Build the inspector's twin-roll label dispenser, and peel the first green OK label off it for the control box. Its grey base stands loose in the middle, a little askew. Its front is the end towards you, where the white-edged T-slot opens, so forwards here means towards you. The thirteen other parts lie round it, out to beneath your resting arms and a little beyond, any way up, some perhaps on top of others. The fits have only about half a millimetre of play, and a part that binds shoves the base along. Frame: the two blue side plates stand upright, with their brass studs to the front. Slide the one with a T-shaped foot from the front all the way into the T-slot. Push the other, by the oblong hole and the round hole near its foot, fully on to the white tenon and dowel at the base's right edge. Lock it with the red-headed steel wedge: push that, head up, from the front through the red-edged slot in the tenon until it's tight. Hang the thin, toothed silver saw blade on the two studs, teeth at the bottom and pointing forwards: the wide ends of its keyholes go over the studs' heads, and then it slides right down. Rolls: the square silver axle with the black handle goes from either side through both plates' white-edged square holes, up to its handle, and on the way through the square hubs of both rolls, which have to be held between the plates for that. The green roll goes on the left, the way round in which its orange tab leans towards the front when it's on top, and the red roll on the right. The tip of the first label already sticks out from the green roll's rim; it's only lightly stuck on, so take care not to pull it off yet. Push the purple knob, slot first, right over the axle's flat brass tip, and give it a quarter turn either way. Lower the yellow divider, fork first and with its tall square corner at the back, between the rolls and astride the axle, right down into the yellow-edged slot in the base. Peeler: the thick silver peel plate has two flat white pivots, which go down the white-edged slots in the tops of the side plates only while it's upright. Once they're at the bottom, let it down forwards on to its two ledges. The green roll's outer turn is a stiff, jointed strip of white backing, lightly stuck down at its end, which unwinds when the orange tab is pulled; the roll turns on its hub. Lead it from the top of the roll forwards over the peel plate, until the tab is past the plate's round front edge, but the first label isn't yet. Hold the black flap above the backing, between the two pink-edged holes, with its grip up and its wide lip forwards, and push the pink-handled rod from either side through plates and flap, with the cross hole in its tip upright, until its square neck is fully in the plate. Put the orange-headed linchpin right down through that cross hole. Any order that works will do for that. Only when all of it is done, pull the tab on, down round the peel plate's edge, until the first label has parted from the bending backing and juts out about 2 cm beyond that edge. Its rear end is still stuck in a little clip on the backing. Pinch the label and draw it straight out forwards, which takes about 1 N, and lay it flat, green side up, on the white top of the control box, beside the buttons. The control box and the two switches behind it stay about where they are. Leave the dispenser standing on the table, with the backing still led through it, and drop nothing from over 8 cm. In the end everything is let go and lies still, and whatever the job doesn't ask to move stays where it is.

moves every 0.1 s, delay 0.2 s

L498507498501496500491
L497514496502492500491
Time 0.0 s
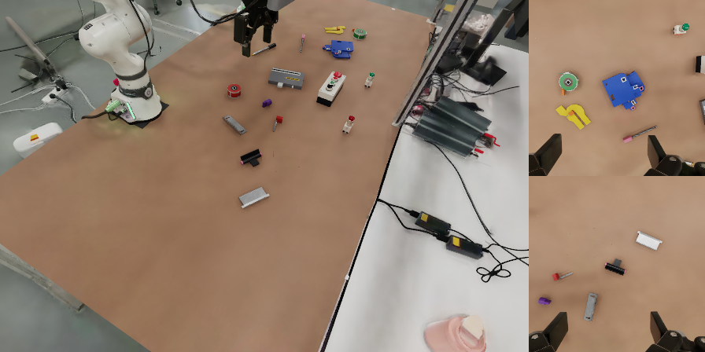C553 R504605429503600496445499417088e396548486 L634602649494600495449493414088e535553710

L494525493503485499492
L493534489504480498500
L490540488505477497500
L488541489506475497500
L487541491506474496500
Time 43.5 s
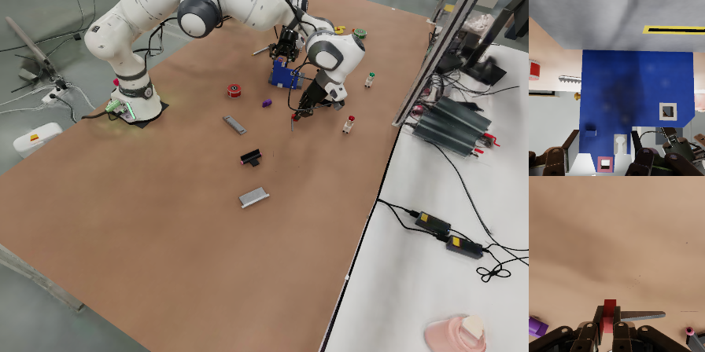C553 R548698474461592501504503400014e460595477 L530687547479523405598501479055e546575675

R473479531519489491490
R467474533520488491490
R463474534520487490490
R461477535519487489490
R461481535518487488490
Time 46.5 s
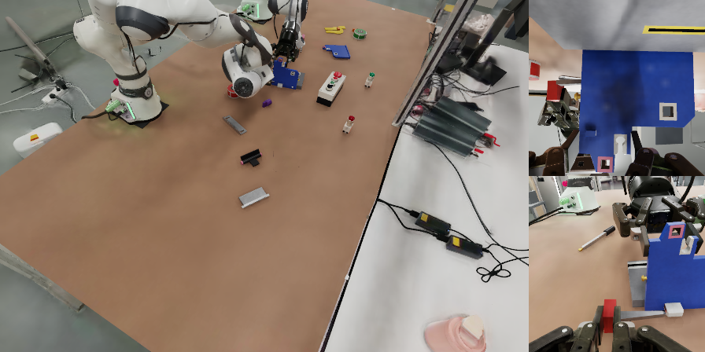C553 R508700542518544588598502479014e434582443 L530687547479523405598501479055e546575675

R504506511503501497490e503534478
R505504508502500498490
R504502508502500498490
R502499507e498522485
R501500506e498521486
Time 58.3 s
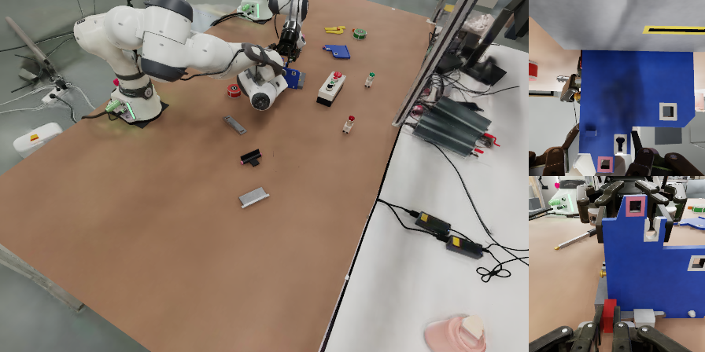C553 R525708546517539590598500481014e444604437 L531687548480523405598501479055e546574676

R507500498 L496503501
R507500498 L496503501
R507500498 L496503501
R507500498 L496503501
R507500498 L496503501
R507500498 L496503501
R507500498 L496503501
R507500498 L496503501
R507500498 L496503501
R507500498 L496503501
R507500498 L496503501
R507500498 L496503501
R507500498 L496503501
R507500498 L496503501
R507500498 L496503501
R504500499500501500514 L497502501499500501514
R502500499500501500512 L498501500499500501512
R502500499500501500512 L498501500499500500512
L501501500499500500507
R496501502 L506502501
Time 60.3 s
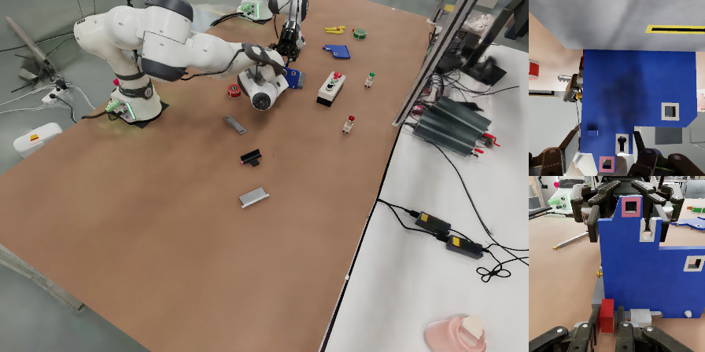C553 R526708545518539590598499481026e444604437 L529687547479523405598502478068e546574676

R496501502 L505502500
R494496492 L508499512
R493493484 L510497521
R492491481 L510496524
R491478471499500501500 L512484532
R489465464497500501500 L513473539
R487469471 L511475534
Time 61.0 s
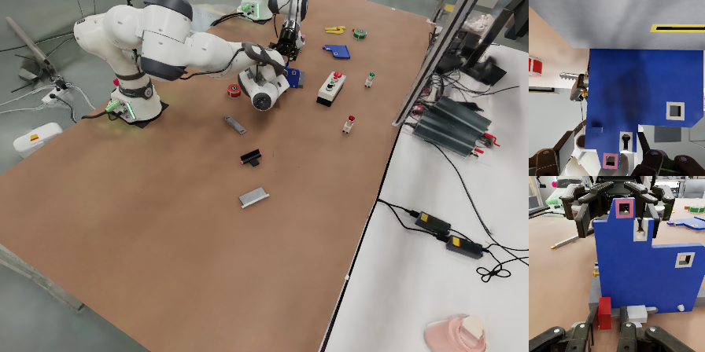C553 R527707543519539590598499480026e443602437 L530686550479521404598503479067e546572678

R482476483 L513480526
R476488497499497502500 L517488517
R475497506501496502500 L519494510
R477499508502497502500 L518499506
R483499505503498501500 L514501502
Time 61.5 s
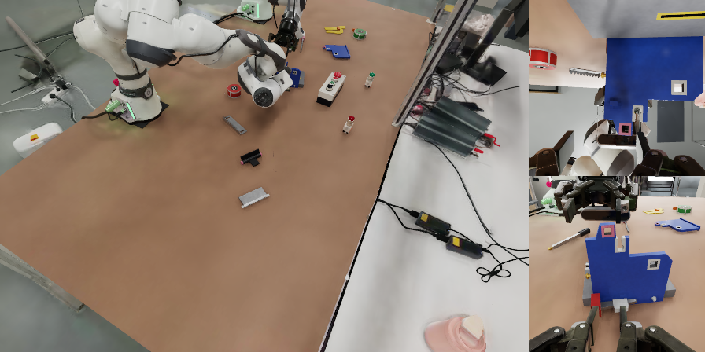C553 R527699535520543588598498479026e437593437 L530679558478522405598501478067e542566684

R491497501 L507501499
R497496499 L501501498
R501497499 L498501497
R503498500 L498502497
R503500502 L498502497
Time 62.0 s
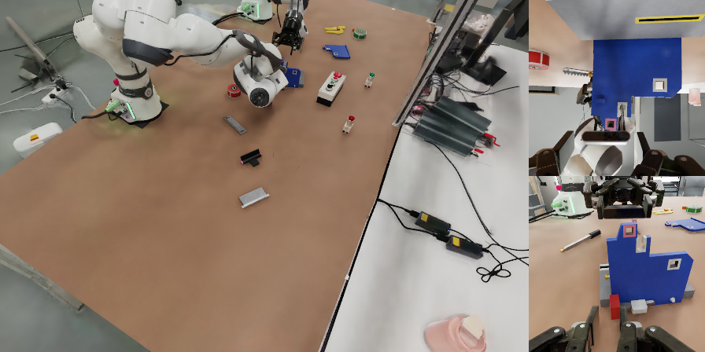C553 R523699535518542589598500480026e436592436 L533679559479522405598501479067e542565685

R502501502 L498502497
R502501502 L499502497
R502502501 L500502498
R502502501 L502502498
R502502501 L503502498
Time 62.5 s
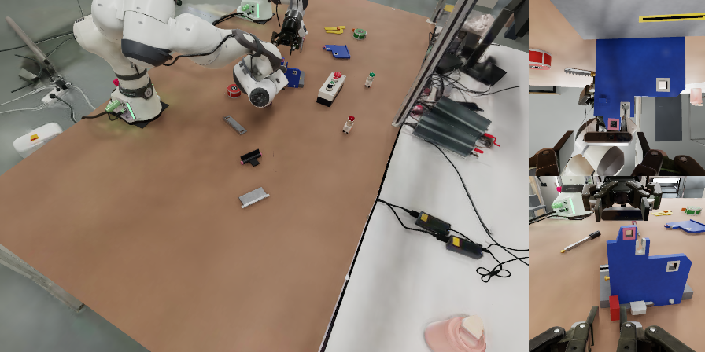C553 R524698535518542589598500480026e436592435 L532679559479522405598501478067e542565685

R502502501 L502502498
R502502501 L501501498
R502502501 L500501498
R502501501 L500501498
R503501500 L501502498
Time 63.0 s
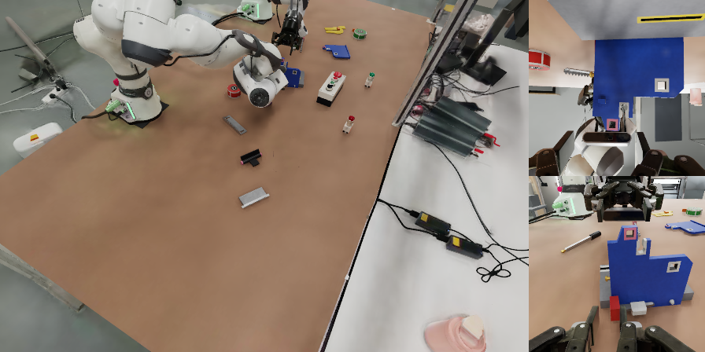C553 R523698535518541589598499481026e436593435 L533679559479522405598501479067e542565685

R503501499 L501502499
R503501499 L501502499
R502501499
hold
hold
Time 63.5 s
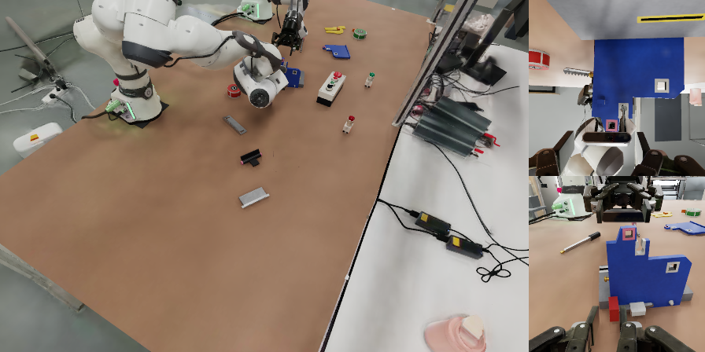C553 R524698535518541589598499480026e436593435 L533679558479522405598501479067e542566684

hold
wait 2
R502487501496500502474 L504494509502500497500
R505472502493500502474 L509487518504501495500
R507459503491500503475 L513481526505501493500
R506451504487500505490 L518482532507502489500
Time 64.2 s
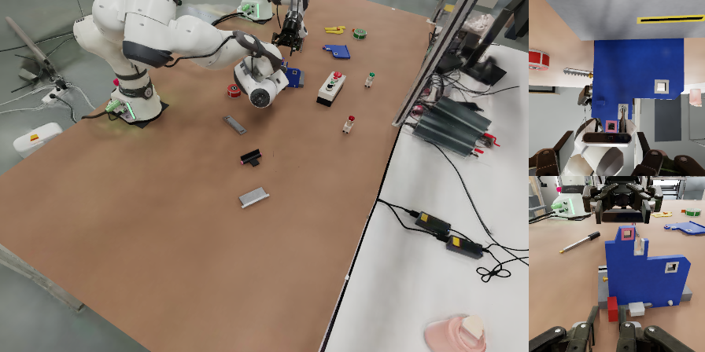C553 R526696536519541589598499480005e435589438 L534680559479524405598500479067e541564686

R504448504485499506500 L520487537509502486500
R501449505483499507500 L521493540510503484500
R496464503486499506500 L514494533508502488500
R499467504484499506500 L515497533508503488500
R502468506482499507500 L517500535510504486500
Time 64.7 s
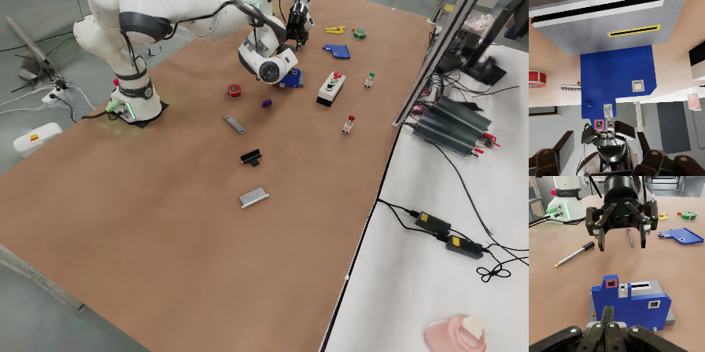C553 R531678540517552584598499481000e433577448 L541678567481536408596487475067e537560690

R505468507482499508500 L519502535510504486500
R511471511478500508500 L524502539512504483500
R515476512475500509500 L526502543513505481500
R511484507480501507500 L519499537510504485500
R513488508479501507500 L521498538511506485500
